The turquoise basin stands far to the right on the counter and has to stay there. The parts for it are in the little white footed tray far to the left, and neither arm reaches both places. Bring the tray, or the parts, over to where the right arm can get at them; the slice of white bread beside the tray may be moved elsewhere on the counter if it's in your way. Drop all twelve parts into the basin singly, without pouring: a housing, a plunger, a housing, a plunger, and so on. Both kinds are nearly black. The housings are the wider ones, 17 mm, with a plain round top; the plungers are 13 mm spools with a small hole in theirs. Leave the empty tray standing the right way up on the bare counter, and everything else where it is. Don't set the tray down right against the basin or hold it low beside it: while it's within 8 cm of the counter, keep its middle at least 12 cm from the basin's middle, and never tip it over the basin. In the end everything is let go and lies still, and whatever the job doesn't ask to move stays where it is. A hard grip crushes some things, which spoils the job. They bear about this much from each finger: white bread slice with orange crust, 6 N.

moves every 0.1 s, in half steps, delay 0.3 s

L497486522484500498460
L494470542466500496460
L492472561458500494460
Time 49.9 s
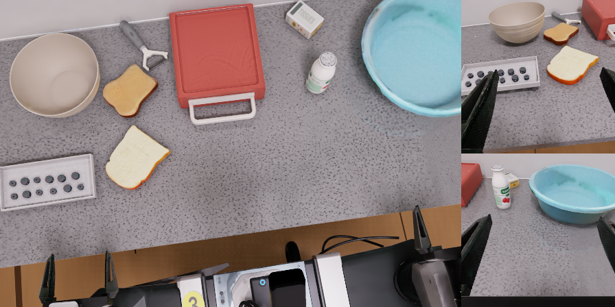C577 R594693270486509599599498514094 L434701248493511599600506507095

L491480571460500495460
L488496575462500495463
L486502575464500497479
L472512571468496500493
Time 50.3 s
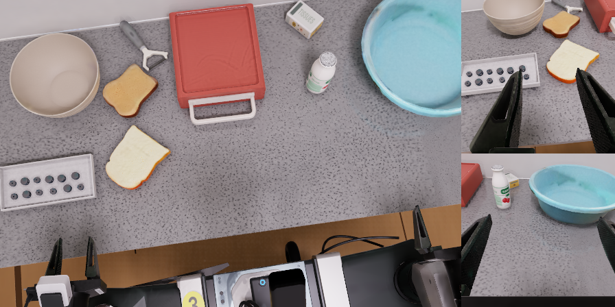C577 R594693270486509599599498514094 L432695258493533594600504505036

L467518568471496502500
L454526560473494503500
L448528554476496501500
L441528549478494501500
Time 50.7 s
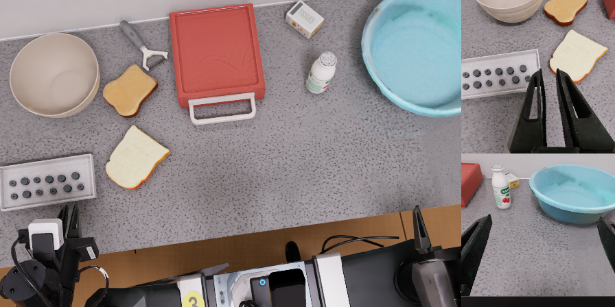C577 R594693270486509599599498514094 L428696271492552585600506506016

L438530542482494500500
L435534534484494498500
L432534529484494498500
L428534523486494496500
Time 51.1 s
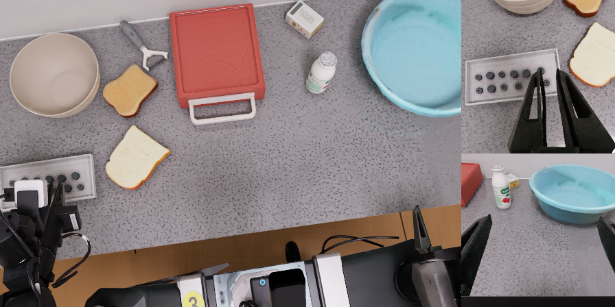C577 R594693270486509599599498514094 L418701281490563577599508506016

L427536519488494496500
L428538513488492496500
L428538509491494495500
L427538502493494493500
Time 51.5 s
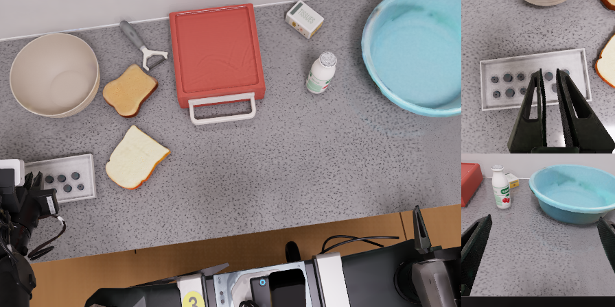C577 R594693270486509599599498514094 L405707286489569571599508508016

L426540498493494493500
L428540496493494493500
L428542492495494493500
L433542489495494491500
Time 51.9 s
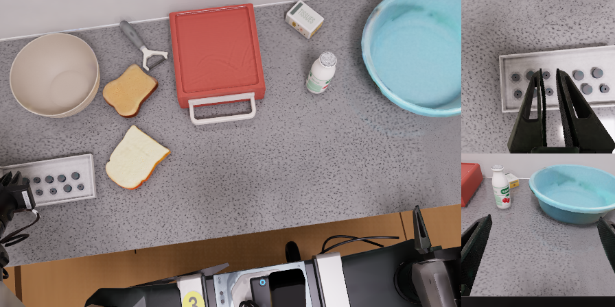C577 R594693270486509599599498514094 L392713287489573568599506510016

L457530492497494494500
L467530494497496496500
L471534494
L467538494499496496500
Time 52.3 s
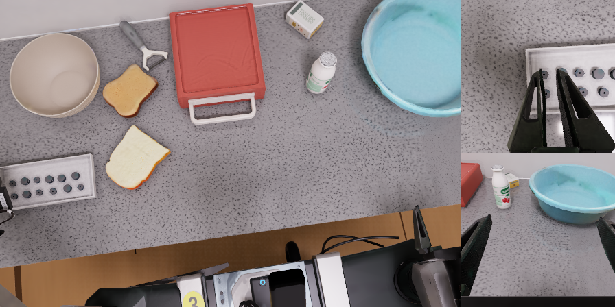C577 R594693270486509599599498514094 L380719285489575565599503514016

L478528495
L488526496
L494526497
L499528496
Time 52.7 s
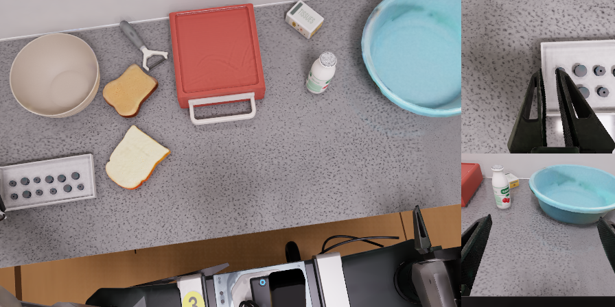C577 R594693270486509599599498514094 L376724284489576564599502515016

L501528496
L501526496
L501526496
L501524496
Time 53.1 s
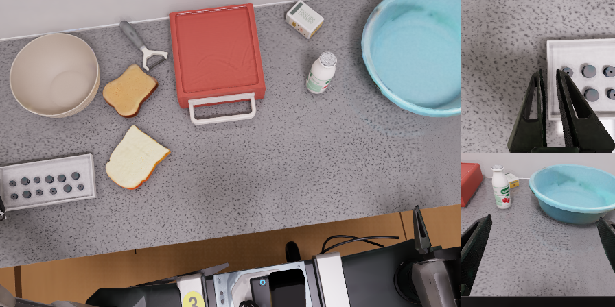C577 R594693270486509599599498514094 L375727285489575565599502515016

L501520496
L501514496
L501510496
L501510496
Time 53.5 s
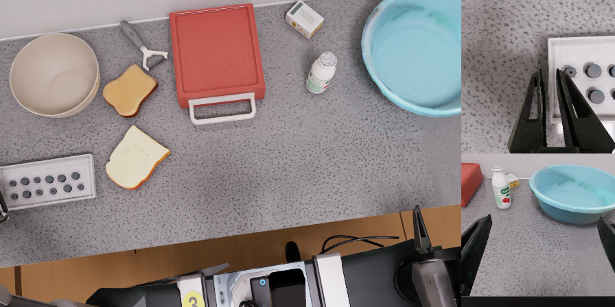C577 R594693270486509599599498514094 L375730285489576565599502515016

L500510498
L500510498
L500506498
hold
hold
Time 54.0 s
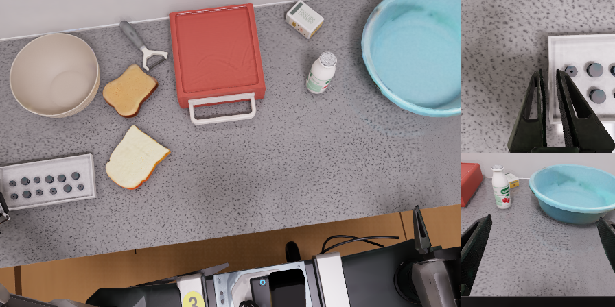C577 R594693270486509599599498514094 L375731284489576564599502515016

hold
L500528498
L502550498
L507546495
L504530497
L500518502
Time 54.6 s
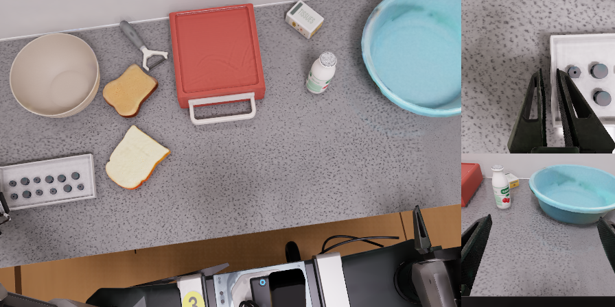C577 R594693270486509599599498514094 L374735284489575565599502514016

L500516502
L502512500
L502504500498500498485
L502502500498500498485
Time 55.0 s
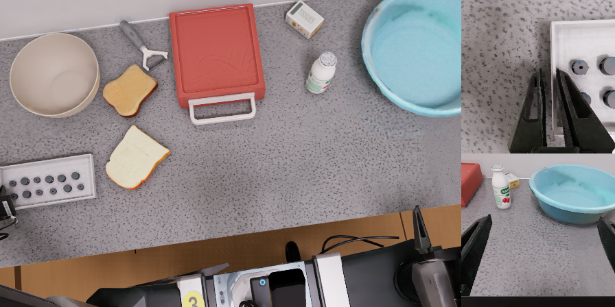C577 R594693270486509599599498514094 L374740284489576564599501515016

hold
hold
hold
hold
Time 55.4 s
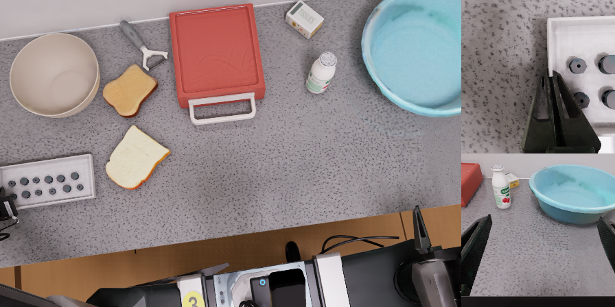C577 R594693270486509599599498514094 L375741284490576564599501514003

L500490502
L500480502
L500456500
L500434500
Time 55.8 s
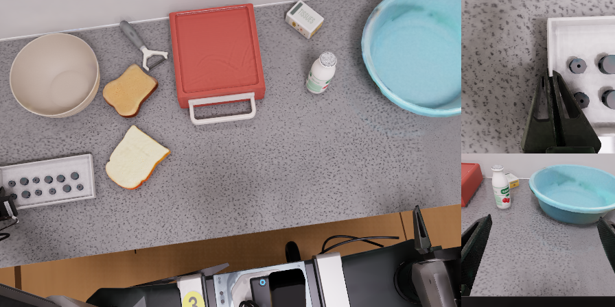C577 R594693270486509599599498514094 L375741284491576564599500514003

L495440507507502505498
L490460511509502507498
L496482503505500505498
L497484504
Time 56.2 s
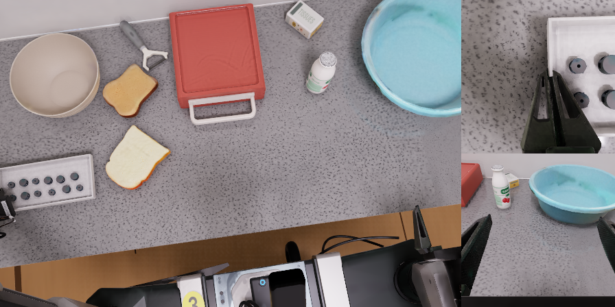C577 R594693270486509599599498514094 L375735283492578562599499515003

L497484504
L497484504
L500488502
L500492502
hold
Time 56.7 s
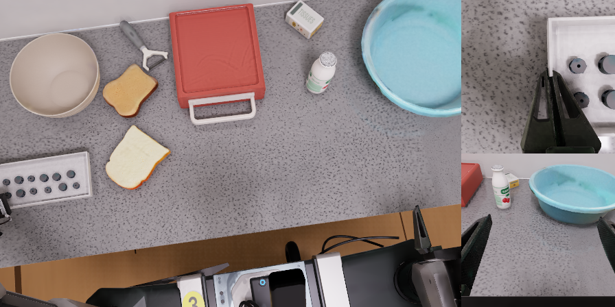C577 R594693270486509599599498514094 L375733284491577563599500515003

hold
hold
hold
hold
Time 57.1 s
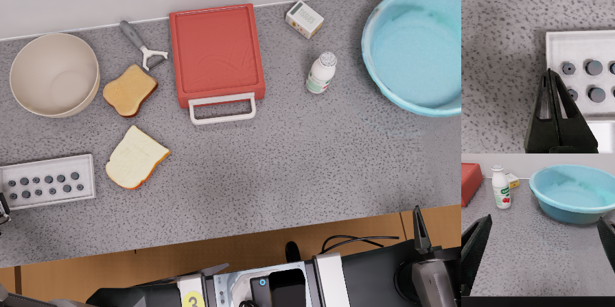C577 R594693270486509599599498514094 L375732284490576564599501514000

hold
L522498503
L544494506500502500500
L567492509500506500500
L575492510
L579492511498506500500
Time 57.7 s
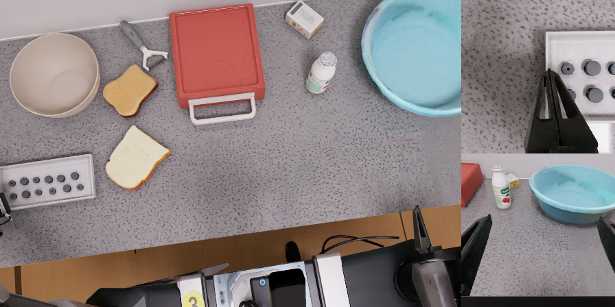C577 R594693270486509599599498514094 L378732284490576564599500515000

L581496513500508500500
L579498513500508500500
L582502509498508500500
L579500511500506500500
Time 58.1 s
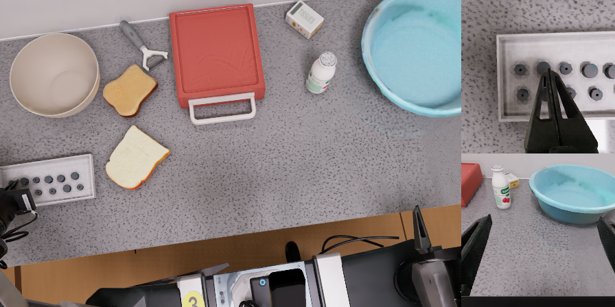C577 R594693270486509599599498514094 L392730287491576564599500513000

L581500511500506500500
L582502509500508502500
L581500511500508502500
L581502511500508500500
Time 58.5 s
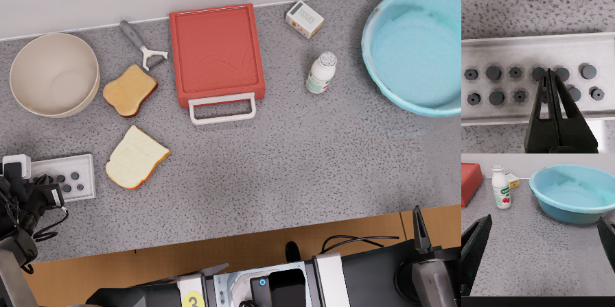C577 R594693270486509599599498514094 L407730289493576564599500512000

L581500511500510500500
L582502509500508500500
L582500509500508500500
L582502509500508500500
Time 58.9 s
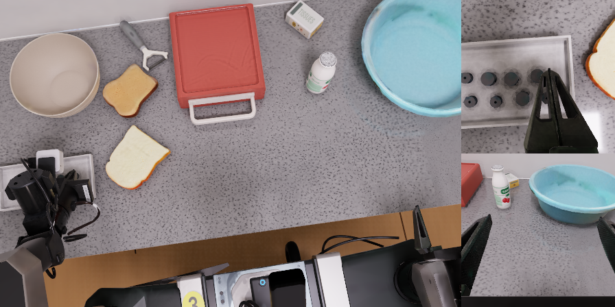C577 R594693270486509599599498514094 L421730291494576564600500509000

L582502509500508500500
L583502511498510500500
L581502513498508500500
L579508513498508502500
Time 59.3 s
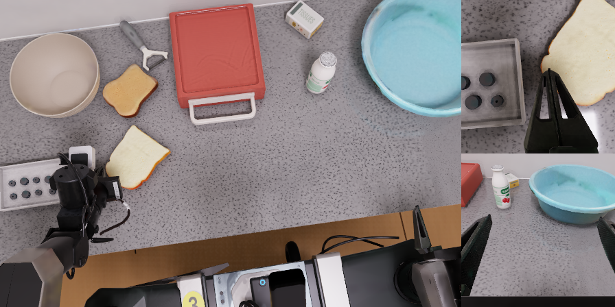C577 R594693270486509599599498514094 L436730293496575565600500507000

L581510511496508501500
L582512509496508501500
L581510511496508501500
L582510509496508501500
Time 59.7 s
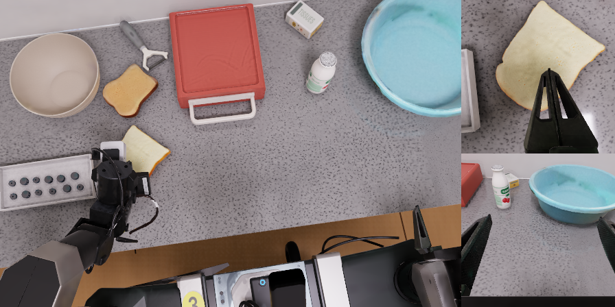C577 R594693270486509599599498514094 L451728295498575566600499504000

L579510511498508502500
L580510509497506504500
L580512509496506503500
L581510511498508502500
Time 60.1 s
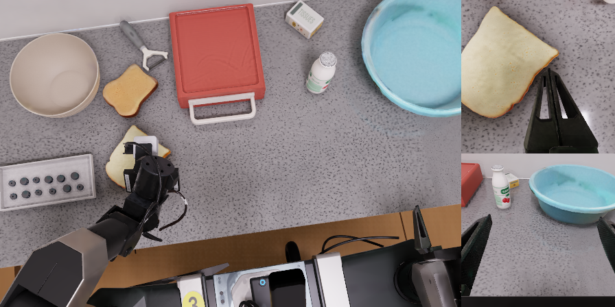C577 R594693270486509599599498514094 L466728298501575566600498501000

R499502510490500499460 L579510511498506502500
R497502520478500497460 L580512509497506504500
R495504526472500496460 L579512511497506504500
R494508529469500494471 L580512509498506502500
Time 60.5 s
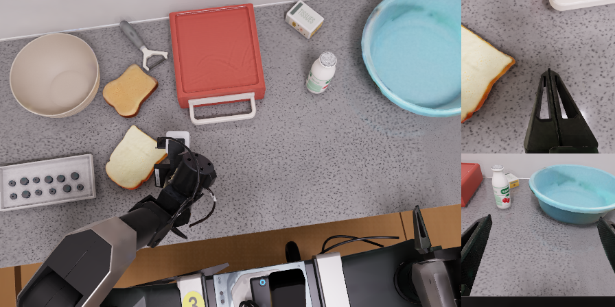C577 R594693270486510599599498514080 L481728300502575566600498499000

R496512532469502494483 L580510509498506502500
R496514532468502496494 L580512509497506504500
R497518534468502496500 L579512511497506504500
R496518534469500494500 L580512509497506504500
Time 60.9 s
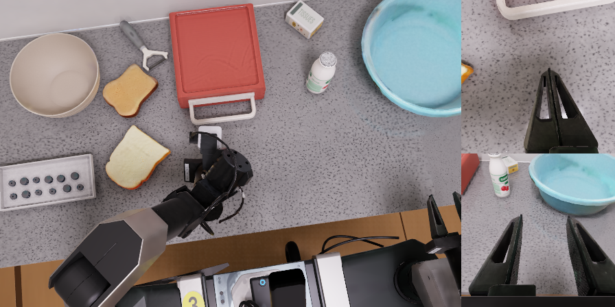C577 R593693275486527595599498515033 L495728302504575566600498496000

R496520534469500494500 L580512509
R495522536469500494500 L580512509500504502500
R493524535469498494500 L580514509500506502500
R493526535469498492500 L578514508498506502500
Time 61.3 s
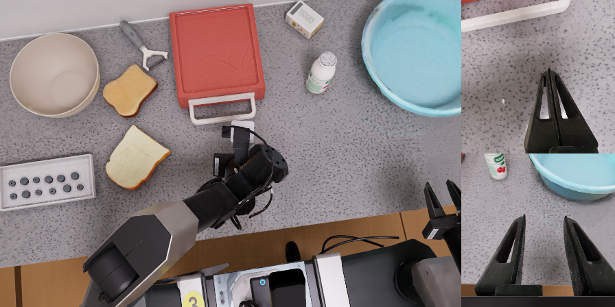C577 R593695281489544589599497514033 L510728304505576565600499494000

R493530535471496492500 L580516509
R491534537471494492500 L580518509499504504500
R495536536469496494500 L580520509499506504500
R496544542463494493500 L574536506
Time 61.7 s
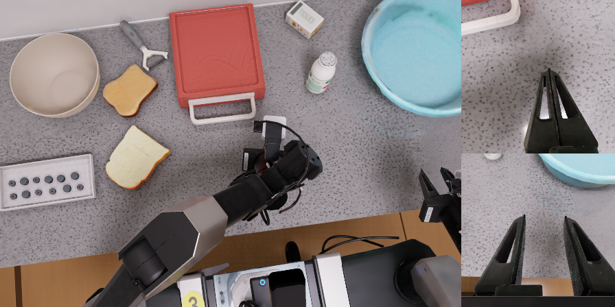C577 R591698287489559580598495517033 L525727307507576565600498492000

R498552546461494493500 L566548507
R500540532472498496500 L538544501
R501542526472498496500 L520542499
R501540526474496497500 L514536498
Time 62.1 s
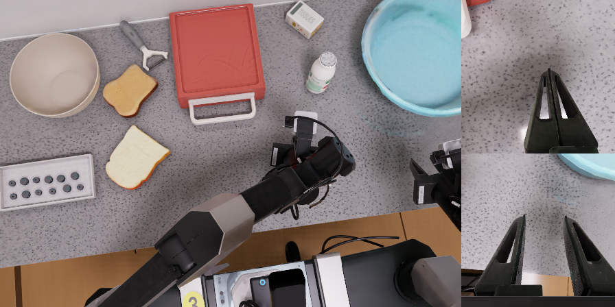C577 R590704294489574566597494523033 L539730309508575565599498490000

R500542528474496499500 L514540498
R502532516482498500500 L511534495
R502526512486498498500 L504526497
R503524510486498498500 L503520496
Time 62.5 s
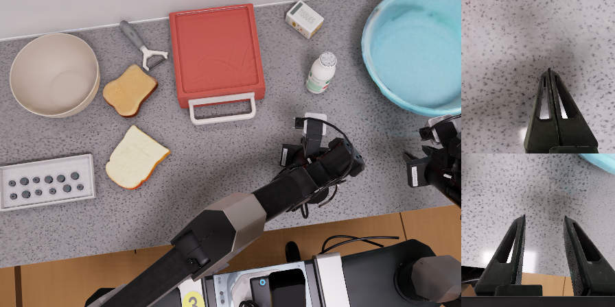C577 R590711299489584554596496526033 L542735309508576565599499490000

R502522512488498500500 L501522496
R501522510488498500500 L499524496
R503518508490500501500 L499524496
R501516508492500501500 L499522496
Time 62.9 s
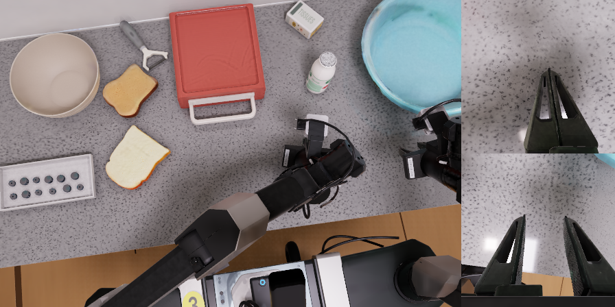C577 R590715301488588547596498528033 L543737309508575565599498490000

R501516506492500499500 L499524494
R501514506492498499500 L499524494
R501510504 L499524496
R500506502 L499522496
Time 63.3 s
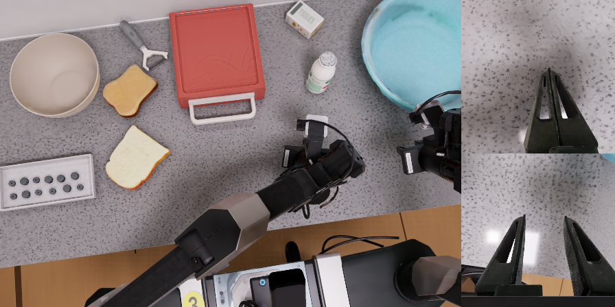C577 R590717303488590542596499528033 L543737309508575565599498490000

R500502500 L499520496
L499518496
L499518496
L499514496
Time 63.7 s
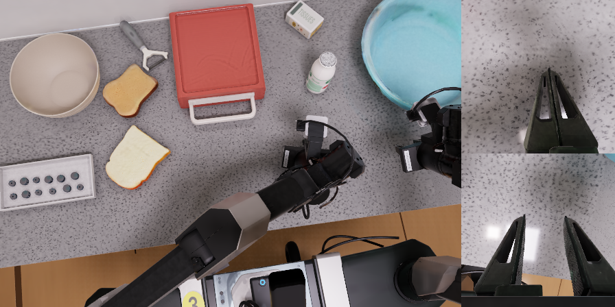C577 R590719303488591540596499529033 L543738309508575565599498490000

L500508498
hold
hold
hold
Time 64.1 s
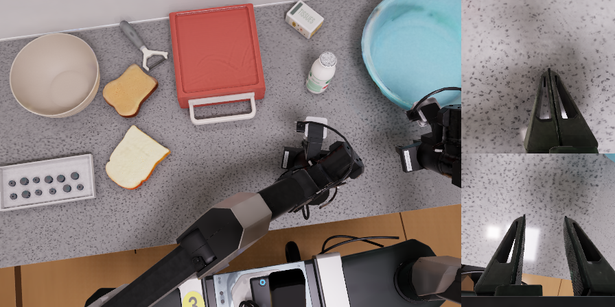C577 R590719303488591540596500529033 L542740309507576565599499490000

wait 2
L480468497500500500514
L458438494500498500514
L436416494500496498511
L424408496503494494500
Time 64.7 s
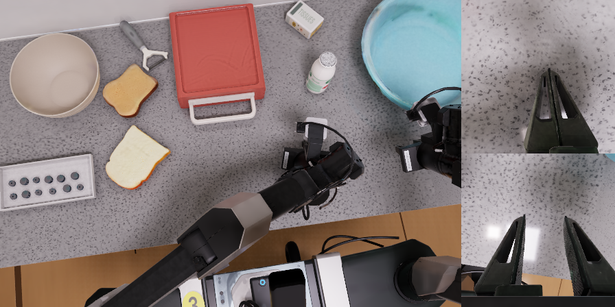C577 R590719303488591540596500529033 L542741308506577564599501489003

L418438493503494496500
L420464491
L421482489500496498500
L419486489
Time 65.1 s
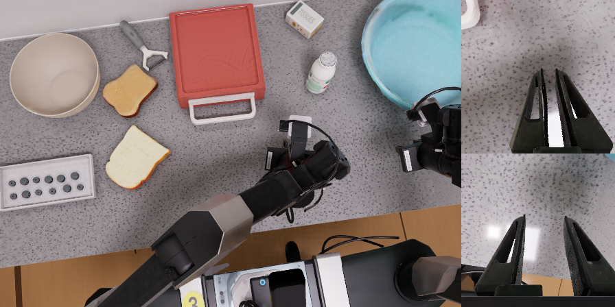C577 R590719303488591540596500529033 L529728306505576565600500492014

L419486489
L419486489500496498500
L419488489
L421488489500496498500
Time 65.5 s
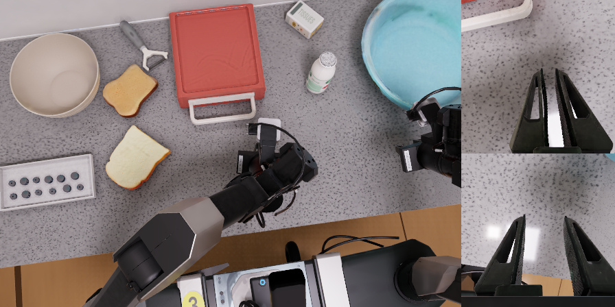C577 R590719303488591540596500529033 L514728304504576565600501493014

L419488489
L421488489500494498500
L421490489500494498500
L421490489
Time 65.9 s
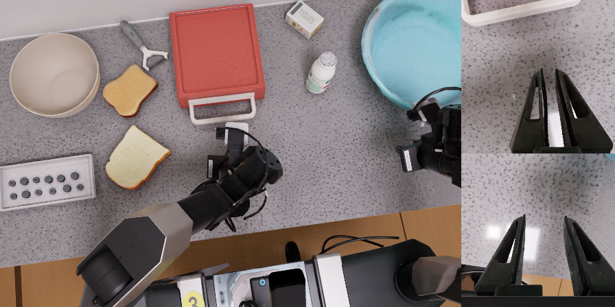C577 R590719303488591540596500529033 L499728302503576564600501495014

L419490489503496496500
L419488489503494496500
L421490487502494498500
L421490487502494498500
